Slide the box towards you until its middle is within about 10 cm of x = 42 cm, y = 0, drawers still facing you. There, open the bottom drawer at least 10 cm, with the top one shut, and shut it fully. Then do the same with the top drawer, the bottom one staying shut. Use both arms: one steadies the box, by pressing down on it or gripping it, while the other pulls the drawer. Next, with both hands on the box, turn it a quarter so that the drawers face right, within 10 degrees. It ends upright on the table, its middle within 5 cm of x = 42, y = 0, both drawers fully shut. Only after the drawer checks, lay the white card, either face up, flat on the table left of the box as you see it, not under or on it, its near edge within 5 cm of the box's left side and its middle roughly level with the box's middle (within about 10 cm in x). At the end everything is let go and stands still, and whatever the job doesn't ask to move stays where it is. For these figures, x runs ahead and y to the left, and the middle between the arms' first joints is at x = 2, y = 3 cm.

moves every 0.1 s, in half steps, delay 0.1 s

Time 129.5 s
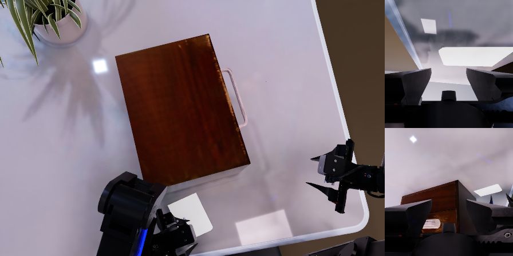C576 R579694271434572518473500404060 L507722232574563522468504595062

L497536497497498503500
L484534486491498509500
L477536479487496514500
L461540469484496521500
L447544461481496527500
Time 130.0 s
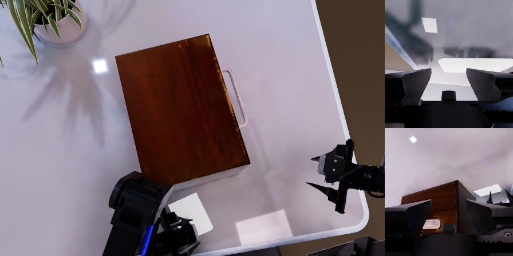C576 R579694271434573518473499404060 L508726232575562522469504595061

L429542453477496531500
L417542450476496535500
L414540448475494537500
L414538448477494538500
L415538451476492540500
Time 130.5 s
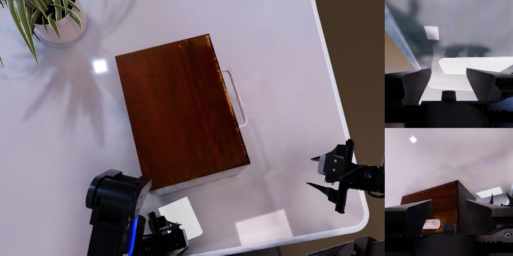C576 R579694271434573518473499404060 L498726229571568519472503596061

L416536454477492538500
L418534457477494536500
L421532461477494536500
L427530463480494530500
L430528465484492526500
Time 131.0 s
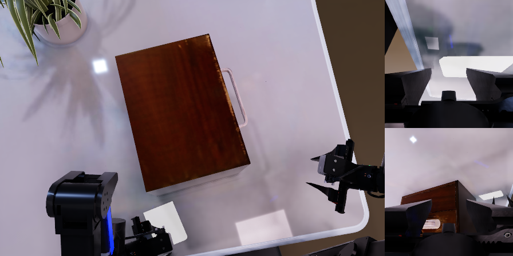C576 R579694271434573518473499404060 L487726225564575517470504595061

L434528466485494524500
L439528466486496522500
L442526468485496519500
L442526468485496519500
L444526468485498519500
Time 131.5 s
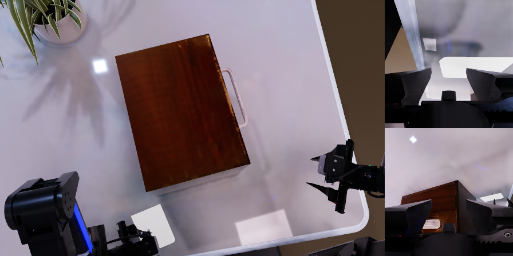C576 R579694271434573518473499404060 L478726223563575519467504594061

L445526471485500519500
L446526474487500518500
L446526474487500518500
L446524478487500518500
L447524481487500518500
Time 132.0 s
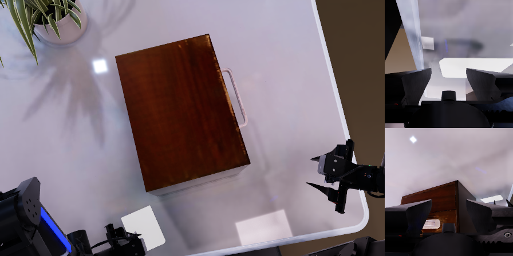C576 R579694271434573518473499404060 L471726222563575522464504593061

L447524487488498517500
L447522492489496515500
L447520501488494512500
L447518505489494510500
L453514512492498508500
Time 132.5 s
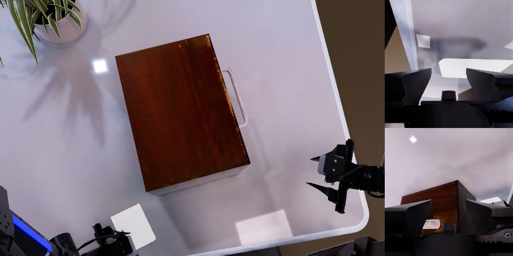C576 R579694271434573518473499404060 L464726224563574525458505591061

L459512514494504504500
L464512528494504504500
L467512540493502506500
L472512549493502506500
L477512551491502505500
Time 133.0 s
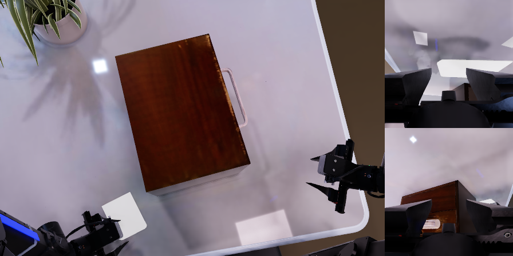C576 R579694271434573518473499404060 L457726234564572528457504590061

L481514546489502504500
L484514545489500504500
L484514545490500507500
L482516545490500507500
L483518534490502509500
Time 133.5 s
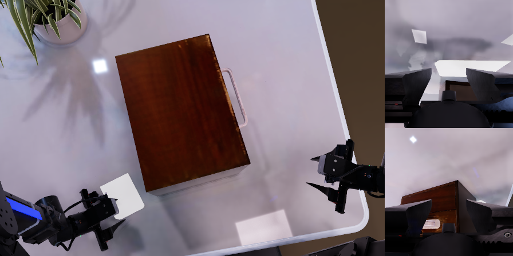C576 R579694271434573518473499404060 L454726248565571528458503591061

L487520520488504508500
L491520500486502507500
L492520488488502508500
L492520483488500508500
L492520483488500508500
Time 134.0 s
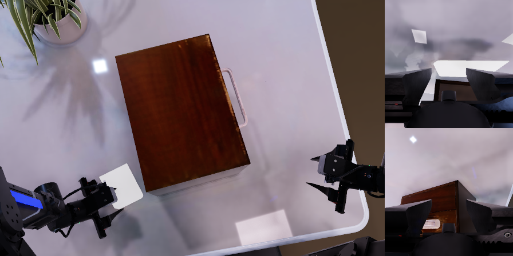C576 R579694271434573518473499404060 L453726254566570527459503591061

L492520483488502508500
L492520483488502508500
L493520482489502510500
L492520483489502510500
L492520483489502510500
L492520483487502510500
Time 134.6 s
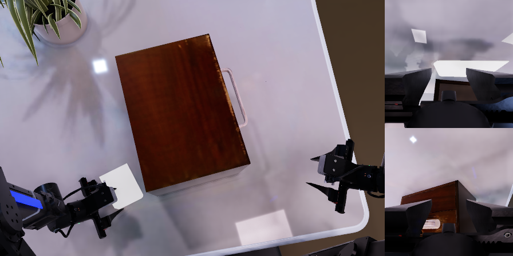C576 R579694271434573518473499404060 L453726254566570527459503591061

L492520483487502510500
L487518499488496508500
L485516515490492509500
L482516531490496509500
L481518538490500509500
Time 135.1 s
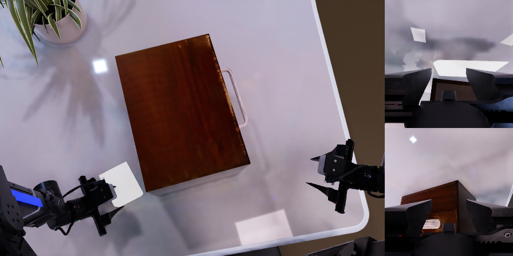C576 R579694271434573518473499404060 L452726257566570528457504590061

L483518538490502509500
L489518535489502506500
L488520536489502506500
L488520536489500506500
L488520536487500505500
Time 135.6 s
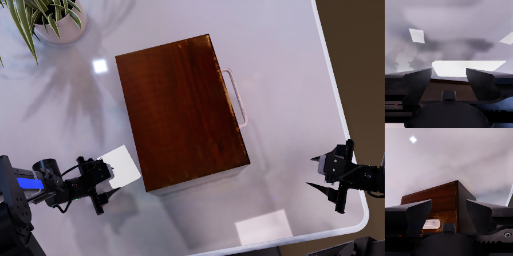C576 R579694271434573518473499404060 L449726271565570528458503591060

L488522536487502505500
L486524536489502506500
L487524534488500508500
L489526526488500508500
L489530519487502510500
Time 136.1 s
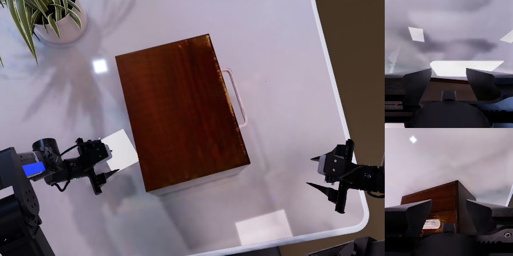C576 R579694271434573518473499404060 L447726284567569528459503591060

L491530500485502509500
L493530486487500510500
L494530480487500510500
L494530480487500510500
L494528480486500511500
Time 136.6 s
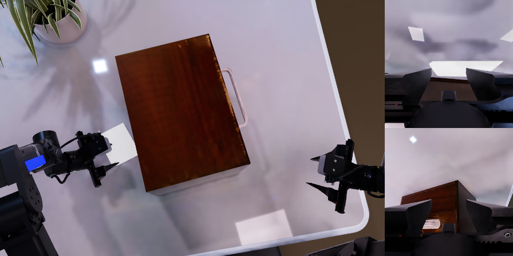C576 R579694271434573518473499404060 L447726288567569527459503591060

L494530480486500511500
L494530480484500511500
L494530480484500511500
L493530477487500510500
L492530479487500510500
L494530480487500510500
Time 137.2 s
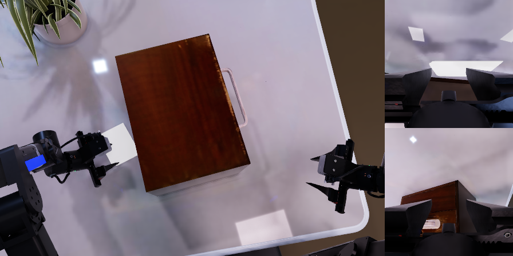C576 R579694271434573518473499404060 L447726288567569527459503591060

L498502490491500505500
L502474501498498499500
L497450488
L491432481
L481426450499500497500
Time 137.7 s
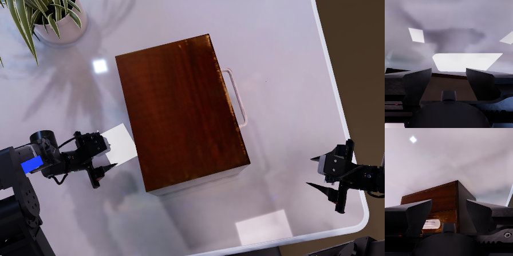C576 R579694271434573518473499404060 L446720286566570527458504591060

L480428421500504500500
L479428399
L476428393501506503500
L474428387500508504500
L474428387500508504500
